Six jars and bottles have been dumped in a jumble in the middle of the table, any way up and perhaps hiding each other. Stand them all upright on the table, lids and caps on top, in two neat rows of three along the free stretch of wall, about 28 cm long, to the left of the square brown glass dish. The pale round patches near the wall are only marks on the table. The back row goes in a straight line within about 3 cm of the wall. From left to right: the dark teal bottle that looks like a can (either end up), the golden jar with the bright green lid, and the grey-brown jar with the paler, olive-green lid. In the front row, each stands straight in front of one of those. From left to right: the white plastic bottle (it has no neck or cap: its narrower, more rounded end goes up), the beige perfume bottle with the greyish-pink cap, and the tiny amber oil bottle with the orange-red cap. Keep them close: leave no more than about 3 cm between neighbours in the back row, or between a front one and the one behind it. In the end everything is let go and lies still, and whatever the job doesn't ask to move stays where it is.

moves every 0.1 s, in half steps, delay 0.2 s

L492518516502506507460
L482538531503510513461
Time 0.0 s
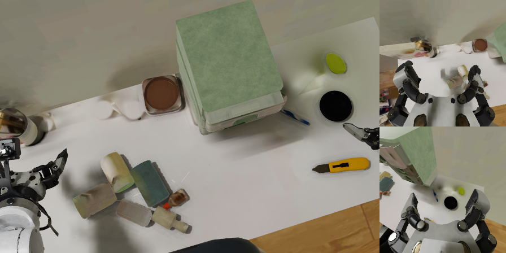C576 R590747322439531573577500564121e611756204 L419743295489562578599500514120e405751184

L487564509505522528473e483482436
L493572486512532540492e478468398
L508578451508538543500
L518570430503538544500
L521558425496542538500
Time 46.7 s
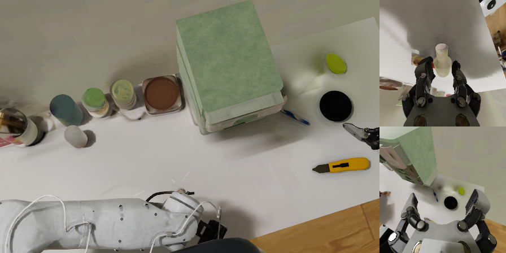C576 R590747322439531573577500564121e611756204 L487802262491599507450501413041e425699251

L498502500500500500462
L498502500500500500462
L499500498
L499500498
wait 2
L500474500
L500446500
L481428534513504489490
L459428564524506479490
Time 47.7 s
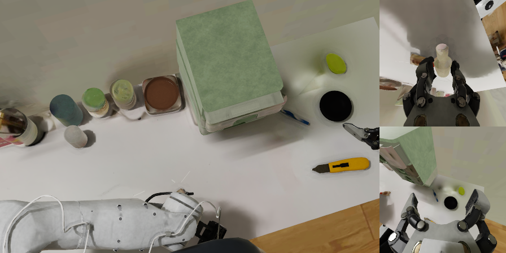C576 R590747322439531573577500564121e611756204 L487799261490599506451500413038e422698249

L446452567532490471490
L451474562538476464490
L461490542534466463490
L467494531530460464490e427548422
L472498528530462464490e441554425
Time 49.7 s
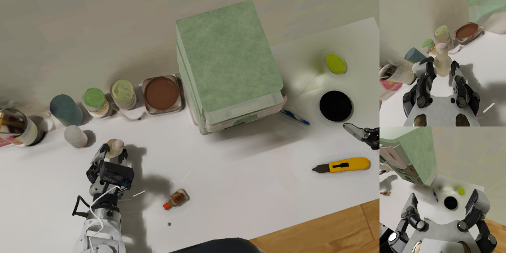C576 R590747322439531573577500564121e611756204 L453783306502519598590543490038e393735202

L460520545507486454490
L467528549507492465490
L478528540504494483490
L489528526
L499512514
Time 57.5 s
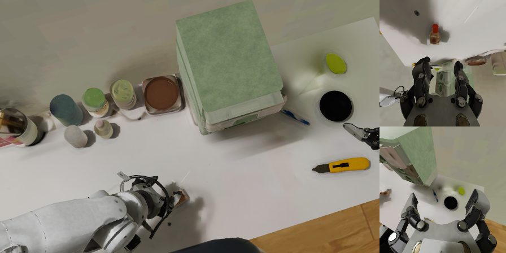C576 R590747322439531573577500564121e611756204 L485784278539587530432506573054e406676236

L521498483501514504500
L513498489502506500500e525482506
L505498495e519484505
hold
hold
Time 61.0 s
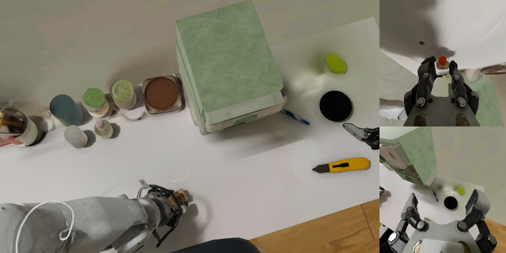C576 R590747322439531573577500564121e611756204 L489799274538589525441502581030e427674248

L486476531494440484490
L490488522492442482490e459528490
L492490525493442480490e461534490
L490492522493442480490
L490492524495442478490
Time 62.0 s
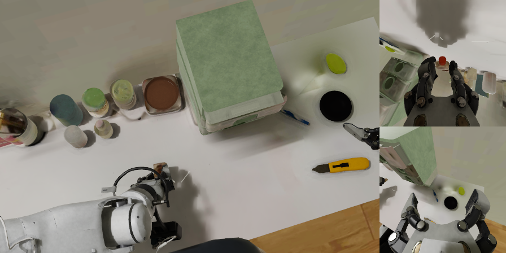C576 R590747322439531573577500564121e611756204 L482790288526583549408536487030e406690239

L487496528501444471490
L487498526502444469490
L483500525500444469490
L483500525502446469490e489560479
L483498527504446468490e493560478
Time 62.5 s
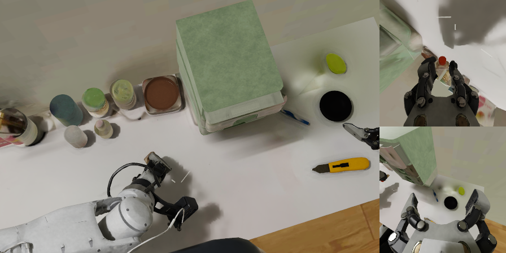C576 R590747322439531573577500564121e611756204 L480789294518578560439557445030e401704235

L486500523503446464490
L483500525503448464490
L481502524505448464490
L481502524505448464490
L484504523505450462490
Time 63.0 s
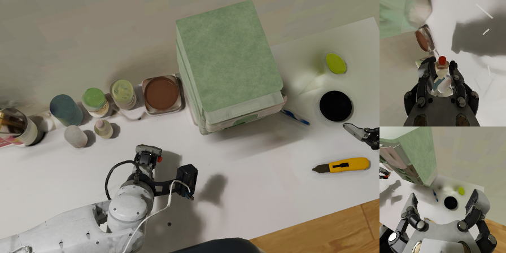C576 R590747322439531573577500564121e611756204 L476788302510571570492571430030e400717230

L483502525507452463490
L484504523508452461490
L486502523508452459490e512552476
L486504521510454459490e515554475
L486504521511454457490
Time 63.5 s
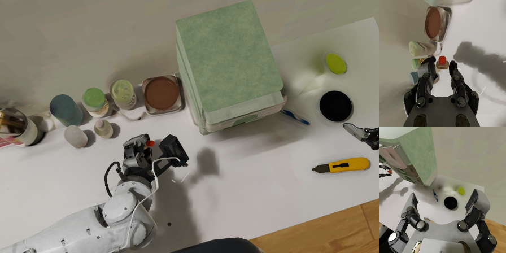C576 R590747322439531573577500564121e611756204 L472787309501564577547568444030e401727226

L486506521511456457490
L486504523513458456490
L486506523513460456490
L484508523514458454490
L483510525516460454490e553580445
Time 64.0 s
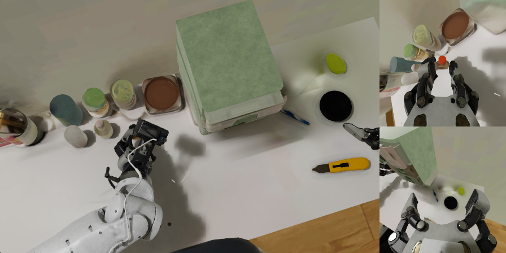C576 R590747322439531573577500564121e611756204 L467786316492555583587545478030e406740219

L483514527516462454490e568586437
L481530526510468459490
L480536530508474467490
L485536525504484483490e558538475
L493536519501494494490e548528483
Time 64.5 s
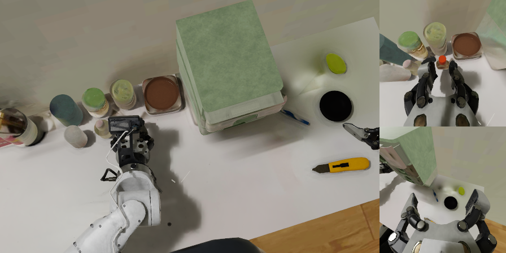C576 R590747322439531573577500564121e611756204 L463789324486547587599509512030e418756208

L498524508
L496510501
hold
hold
hold
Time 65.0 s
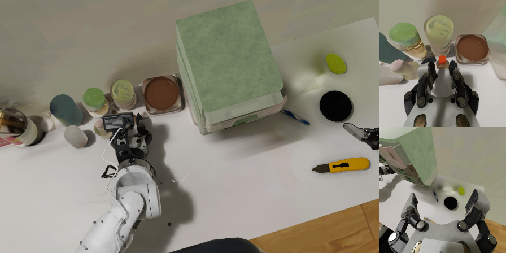C576 R590747322439531573577500564121e611756204 L461794327484547587599503516030e426761205

L501504502
L501508502
L501510502
L499510504
L500508502e523512489
L500508500e526514486
L501512496
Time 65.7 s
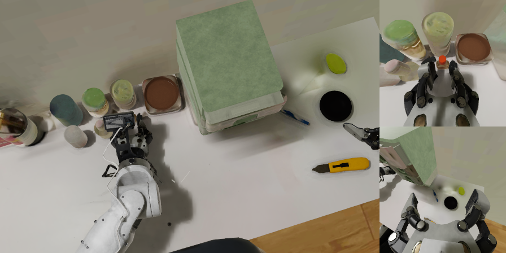C576 R590747322439531573577500564121e611756204 L461795328484546587599504516030e427761205

L498510500
L500508500
L500510498
L500512498e517508492
L500500500500500500490
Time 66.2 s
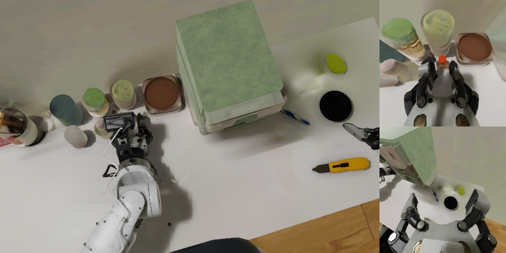C576 R590747322439531573577500564121e611756204 L461797328484546587599503517030e430763203

L500500500500500500490
hold
hold
L500500500500500500516
L500500500500500500516
L500502500500500500513
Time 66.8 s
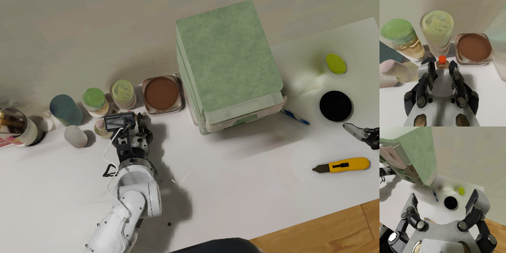C576 R590747322439531573577500564121e611756204 L461797328484545588599503516030e432763203

hold
hold
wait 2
L502480490
L503460480
L506434468494500500500
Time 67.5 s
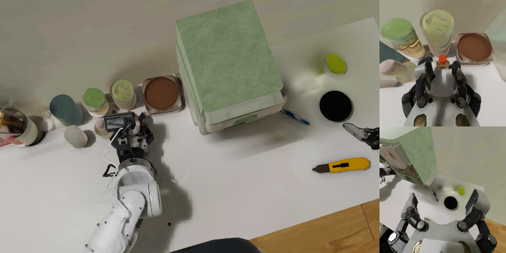C576 R590747322439531573577500564121e611756204 L461796328484546588599503516044e431763203

L508422459486500499500
L511410457483502496500e483492508
L511416455477502494500e498494516
L510430461479500493540
L507438471486500497540
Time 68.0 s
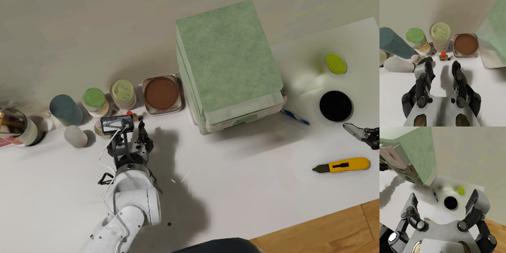C576 R590747322439531573577500564121e611756204 L463781318485558580599505516044e426761203

L503456478492500498532
L503468486498500500513e519508497
L502484492e523512491
L505496495
hold
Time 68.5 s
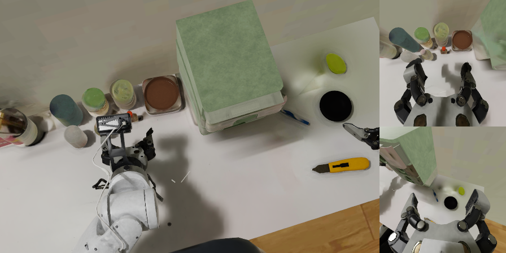C576 R590747322439531573577500564121e611756204 L464770312486566574599504515088e426760207

hold
hold
hold
hold
hold
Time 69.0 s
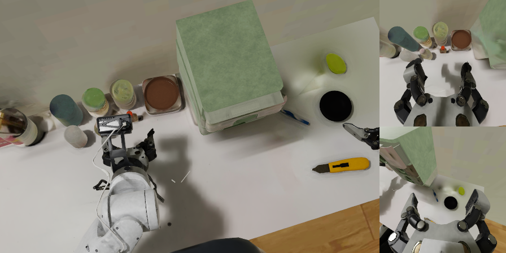C576 R590747322439531573577500564121e611756204 L464770311486566574599504515088e427761206

hold
hold
hold
hold
hold
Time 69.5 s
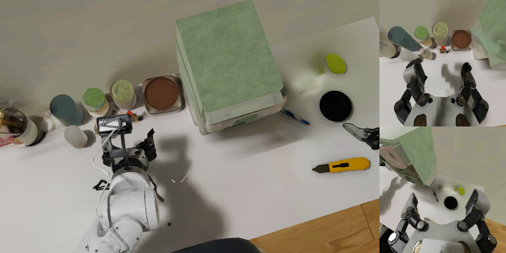C576 R590747322439531573577500564121e611756204 L464770311486566574599504515088e427761206

hold
hold
hold
hold
hold
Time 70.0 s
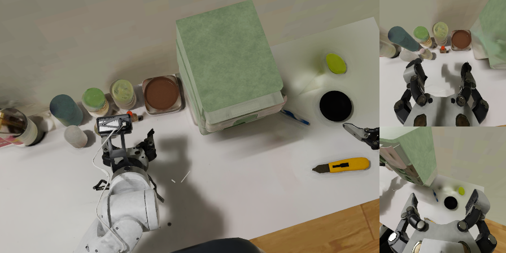C576 R590747322439531573577500564121e611756204 L464770311486566574599504515088e427761206

done
